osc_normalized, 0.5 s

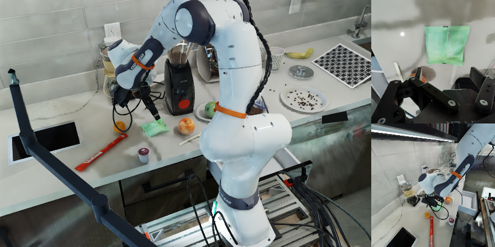R 524 85 74, -14 -34 -93, 99 -4 -14, 87. Camera -576 432 966, 71 -31 -64, -41 -91 0

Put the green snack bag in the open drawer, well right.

[-0.007, 0.013, -0.260, 0.001, -0.001, 0.015, -0.99]
